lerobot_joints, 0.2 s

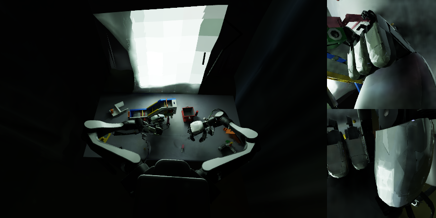R joints -35 -57 77 -96 72 13, 288 -183 83, -66 -3 -75, -7 -99 10, 28, tips 30 98 74, 32 44 78, 27 73 8, 43 70 -3, 56 69 -17. L joints 32 -50 41 21 32 -121, 400 73 151, 83 -56 1, -1 -2 -100, 38, tips 26 -101 81, 27 -37 83, 22 -72 16, 38 -71 6, 54 -70 -5. Camera -198 31 1221, 54 4 -84, 9 -100 2
{"right_j1.pos": -34.7, "right_j2.pos": -56.8, "right_j3.pos": 77.2, "right_j4.pos": -96.3, "right_j5.pos": 72.4, "right_j6.pos": 12.5, "right_grip.pos": 29, "right_thumb_x.pos": 29.9, "right_thumb_y.pos": 97.9, "right_thumb_z.pos": 73.6, "right_index_x.pos": 32.3, "right_index_y.pos": 44.4, "right_index_z.pos": 77.9, "right_middle_x.pos": 26.7, "right_middle_y.pos": 73.3, "right_middle_z.pos": 8.0, "right_ring_x.pos": 42.9, "right_ring_y.pos": 70.4, "right_ring_z.pos": -3.3, "right_little_x.pos": 56.1, "right_little_y.pos": 69.2, "right_little_z.pos": -17.3, "left_j1.pos": 32.0, "left_j2.pos": -50.3, "left_j3.pos": 40.7, "left_j4.pos": 21.2, "left_j5.pos": 32.3, "left_j6.pos": -121.5, "left_grip.pos": 40, "left_thumb_x.pos": 26.1, "left_thumb_y.pos": -100.7, "left_thumb_z.pos": 80.7, "left_index_x.pos": 26.7, "left_index_y.pos": -36.8, "left_index_z.pos": 83.0, "left_middle_x.pos": 21.6, "left_middle_y.pos": -72.1, "left_middle_z.pos": 16.5, "left_ring_x.pos": 37.5, "left_ring_y.pos": -71.4, "left_ring_z.pos": 6.0, "left_little_x.pos": 54.3, "left_little_y.pos": -69.7, "left_little_z.pos": -5.2}

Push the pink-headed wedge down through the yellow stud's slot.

{"right_j1.pos": -34.3, "right_j2.pos": -61.4, "right_j3.pos": 75.9, "right_j4.pos": -96.3, "right_j5.pos": 67.4, "right_j6.pos": 13.8, "right_grip.pos": 35, "right_thumb_x.pos": 29.9, "right_thumb_y.pos": 97.4, "right_thumb_z.pos": 73.5, "right_index_x.pos": 32.3, "right_index_y.pos": 44.9, "right_index_z.pos": 77.8, "right_middle_x.pos": 26.7, "right_middle_y.pos": 73.3, "right_middle_z.pos": 8.0, "right_ring_x.pos": 42.9, "right_ring_y.pos": 70.4, "right_ring_z.pos": -3.4, "right_little_x.pos": 56.1, "right_little_y.pos": 69.2, "right_little_z.pos": -17.3, "left_j1.pos": 34.5, "left_j2.pos": -48.5, "left_j3.pos": 35.2, "left_j4.pos": 27.8, "left_j5.pos": 32.0, "left_j6.pos": -128.6, "left_grip.pos": 47, "left_thumb_x.pos": 26.1, "left_thumb_y.pos": -100.9, "left_thumb_z.pos": 80.7, "left_index_x.pos": 26.7, "left_index_y.pos": -37.0, "left_index_z.pos": 82.9, "left_middle_x.pos": 21.6, "left_middle_y.pos": -72.1, "left_middle_z.pos": 16.4, "left_ring_x.pos": 37.5, "left_ring_y.pos": -71.4, "left_ring_z.pos": 6.0, "left_little_x.pos": 54.3, "left_little_y.pos": -69.7, "left_little_z.pos": -5.3}
